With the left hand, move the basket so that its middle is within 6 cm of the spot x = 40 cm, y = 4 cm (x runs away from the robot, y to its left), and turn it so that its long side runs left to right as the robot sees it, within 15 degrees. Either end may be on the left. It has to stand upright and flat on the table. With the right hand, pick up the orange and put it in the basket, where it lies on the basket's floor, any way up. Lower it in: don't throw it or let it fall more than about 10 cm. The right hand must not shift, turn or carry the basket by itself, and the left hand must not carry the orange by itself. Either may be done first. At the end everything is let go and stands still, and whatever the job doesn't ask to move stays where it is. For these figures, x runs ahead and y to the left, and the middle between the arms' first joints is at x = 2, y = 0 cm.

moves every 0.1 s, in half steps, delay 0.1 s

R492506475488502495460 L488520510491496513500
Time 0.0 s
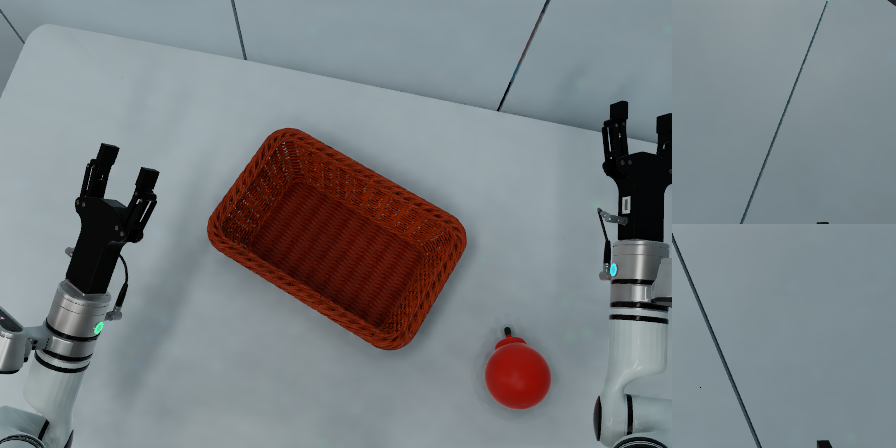C570 R584670344508481598591541500062e560647230 L446662326537453580575464444062e426654240

R487514450474506489460 L477540522483492528500
R480522422465510488460e463562311 L473546521481488533500
R474516408463512497469e481538315 L469542522480488531500
R466520402461508497481e504514334 L456534526481484533500
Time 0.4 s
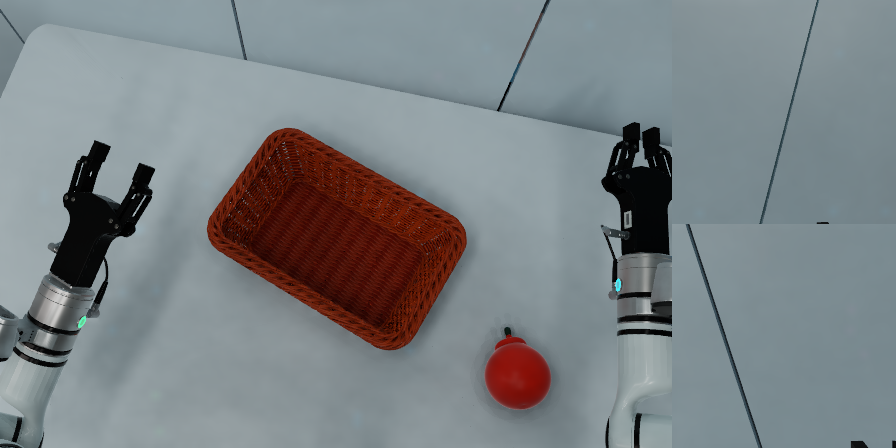C570 R583673339508494599595531494012e556653213 L442669330542468585583474450062e429655234

R475528399461506495495e530494359 L449532526479480534500e468504407
R502532405462504493500 L440532529480478531500e476500436
R510534415464502490500 L435536533485478532500
R508516451481500491500 L460522521494488521500
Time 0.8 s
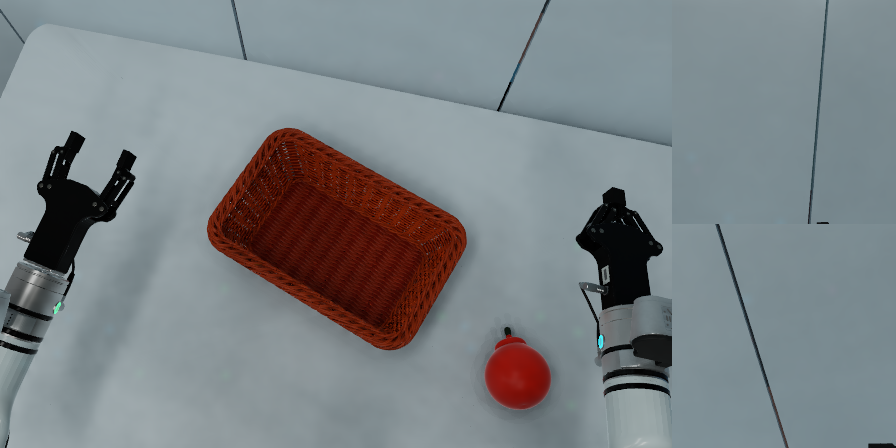C570 R575678322509519598595526486000e562653189 L432675337536488593592490463062e425656221

R502516453481496493500 L478516525496490516500
R490526440473494494500e582454469 L472522540495484518500
R499516456481496493500e565462480 L482514531497488511500e493500504
R506516456480494489500 L498514528497490503500e498500507
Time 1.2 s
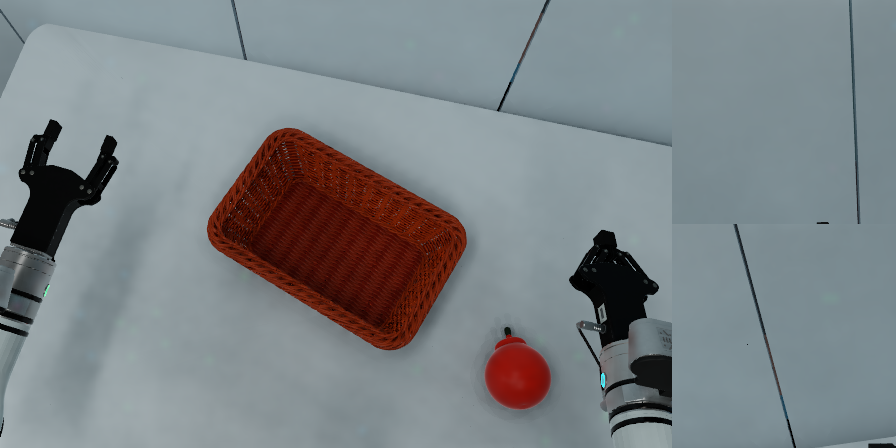C570 R574682312507534594597521485000e575646181 L426679343528496596596501472062e425656223

R489524443474490491500 L492520536496484501500
R494514460483492493500 L497514526496490501500
R498518459481492493500 L515514523494492494500
R487528443474488496500 L520520530491490492500
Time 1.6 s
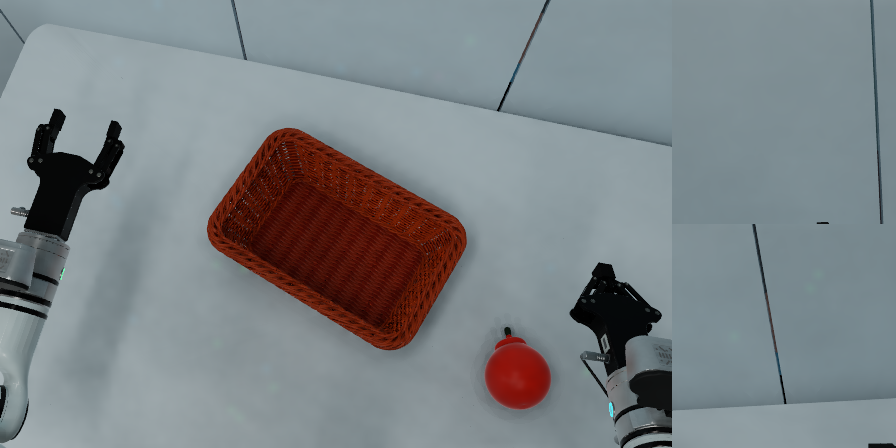C570 R572686303504546588598515488000e585638180 L426682348521499598598502479062e426656224

R492516461482490495500 L515514521493492492500
R496516459483488493500 L526512515488496489500
R486526446477484492500 L541520517481496485500
R494518460484490495500e526468503 L526516511485496492500
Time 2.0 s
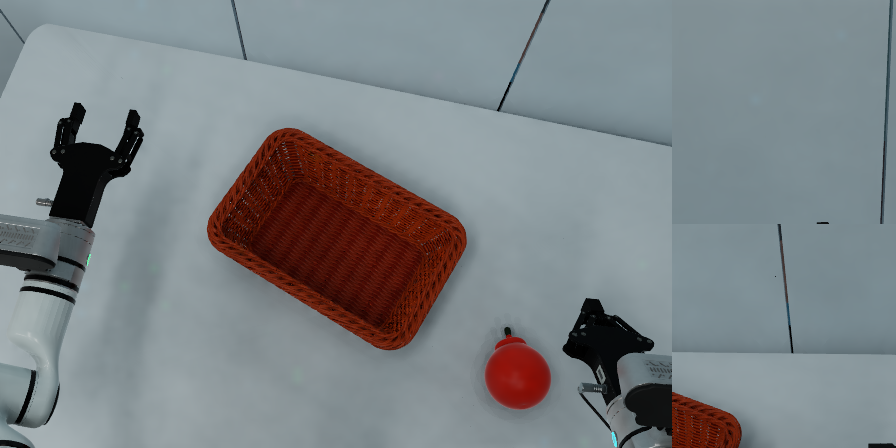C570 R569691293499559581599510494000e593630180 L431685353516505599598493484062e426656224

R495516462484490495500e523470506 L531518505479500494500
R486528446477484494500 L549524504468504491500
R485534438474480491500 L556522500465508496500
R490532438476478489500 L542524493463510503500
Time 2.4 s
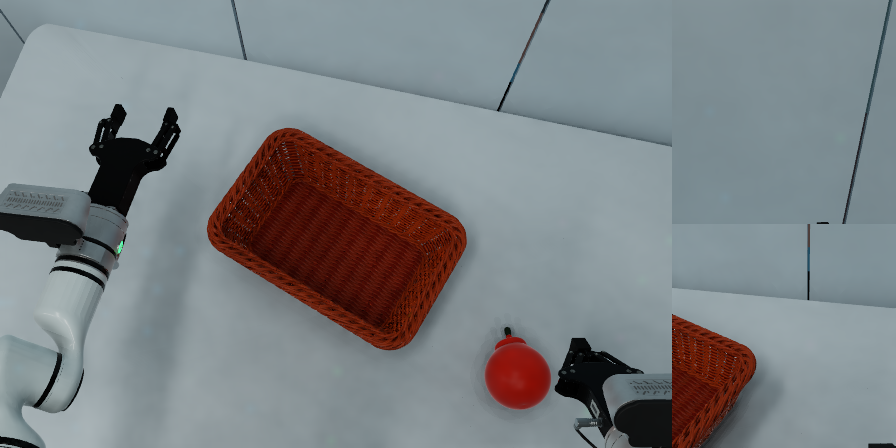C570 R566696283493570571600506503000e600622182 L442689354520522596597483484062e420654224

R488530441476478491500 L534524489465514509500
R488530441476478491500 L530518489466516512500
R489532443478476490500 L523518487466516512500
R487532445478476490500 L523514487468518512500e438424592
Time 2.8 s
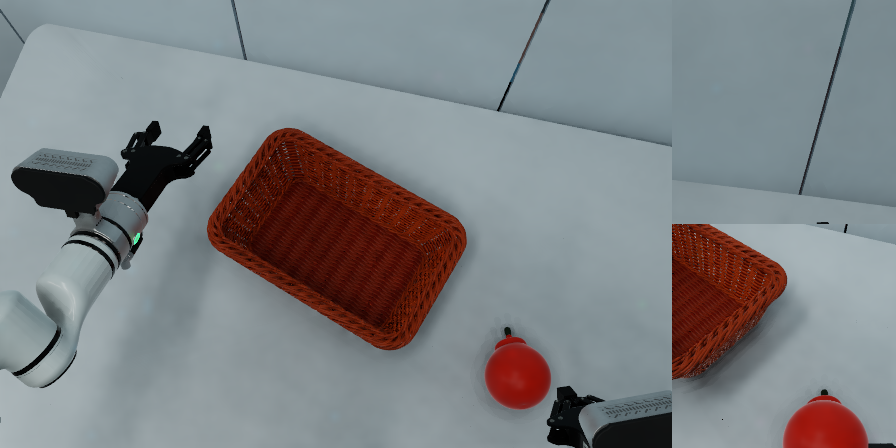C570 R563703270488582556598502518000e605614188 L451695350527547584596481479062e401645236

R495516470488486493500 L516516485471520513500e454418589
R501502496497496497500 L518514482471520513500
L511512482473522515500
L510510484473524515500
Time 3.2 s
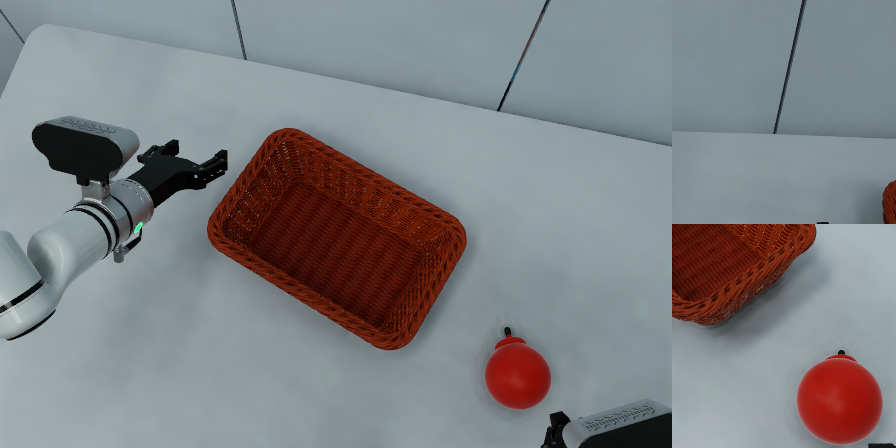C570 R562706265487587548597500526000e607611192 L456700345533567566594483470062e392628254

L505510488477522513500
L507500496482518510500
L508500493485514505500
L510498497490512503500
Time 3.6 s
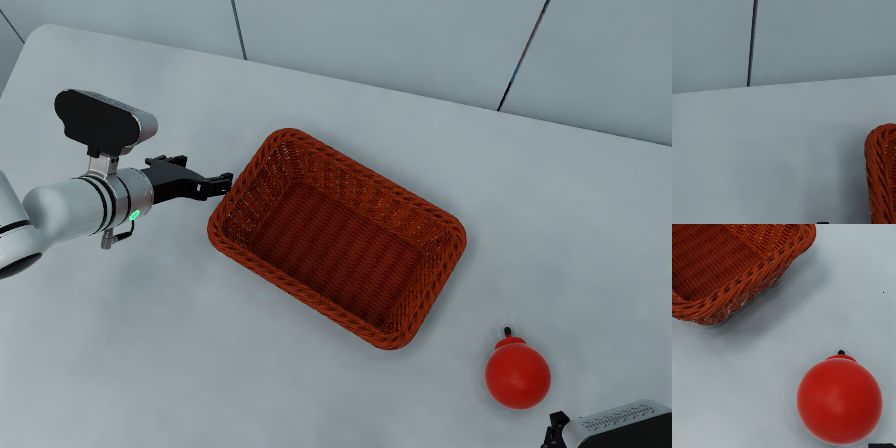C570 R562706265487587548597500526000e607611192 L457704340536580548589486458062e393611269

L508498498492510500500
L509500495492508500500
L507500496492504500500
L506504494492508502500
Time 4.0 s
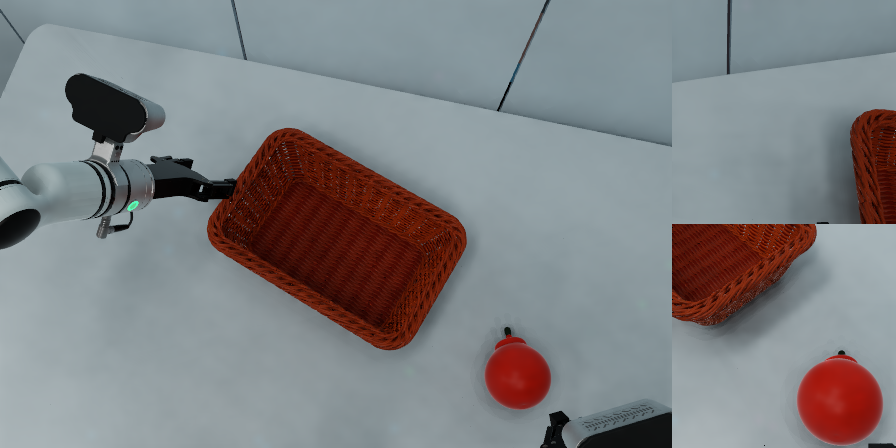C570 R562706265487587548597500526000e607611192 L458705339538583541586484452062e396605273

L506508492492508500500
L508504493494504500500
L505502494
hold
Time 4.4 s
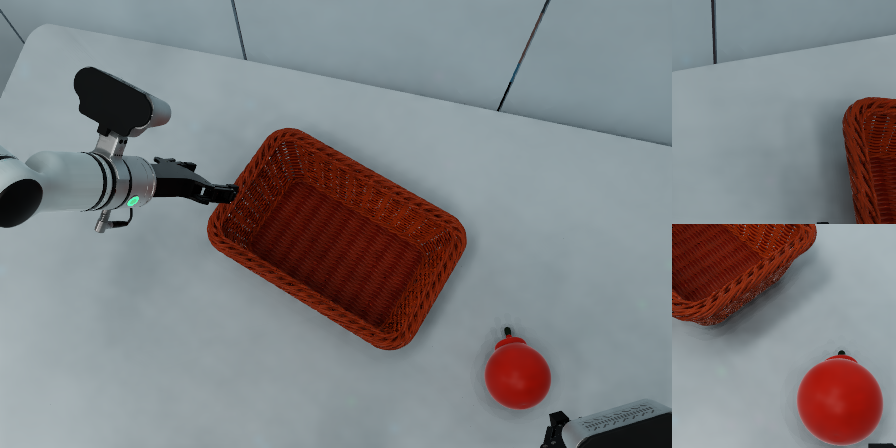C570 R562706265487587548597500526000e607611192 L459706338538585535584483449062e397606274

hold
hold
R494510527504502501500
R487522554507506502500
R486518548507504502500
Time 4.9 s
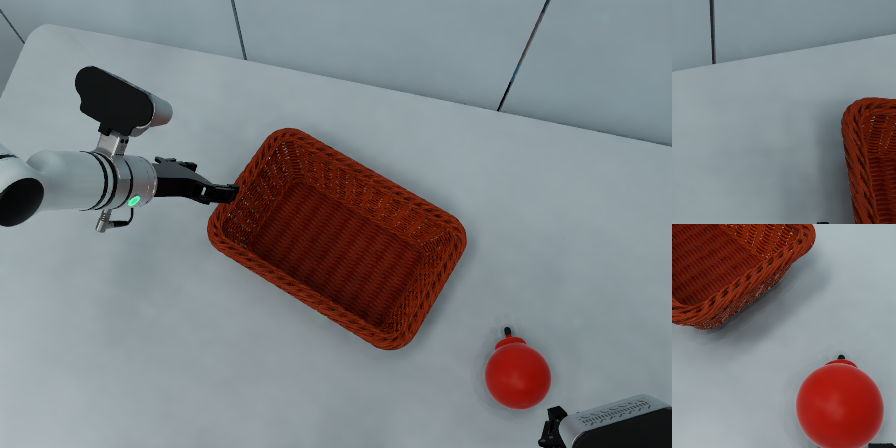C570 R561708268488586550597500525000e606613193 L459705338538585535584483449062e398606274

R482518550507504502500
R485524559507506502500
R485520553507506504500
R484520549507504504500
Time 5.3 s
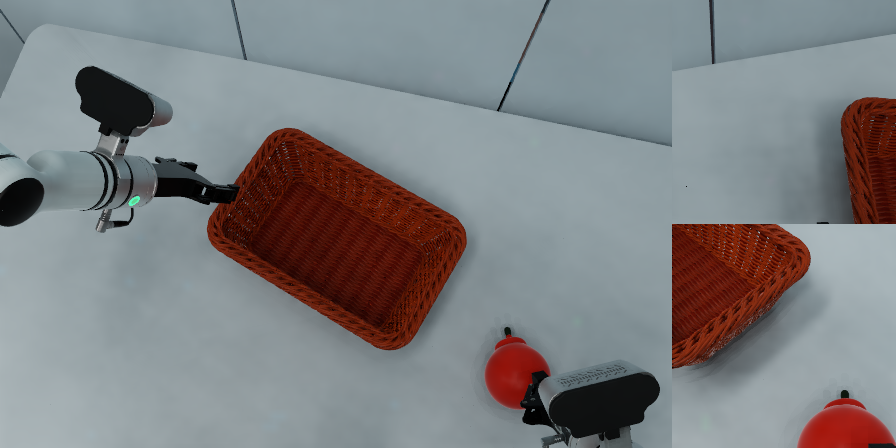C570 R559712278489583554598499521000e602623198 L459705338538585535584483449062e398606274

R486528548507504502500
R488530535
R491528513
R498520499
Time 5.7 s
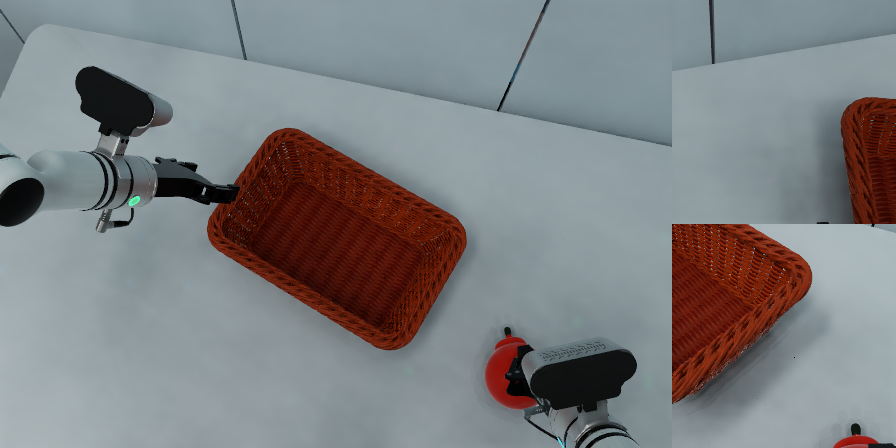C570 R557717286489581558598500519000e598629201 L459705338538585535584483449062e398606274

R501516489
R504512474
R507510460
R510510451
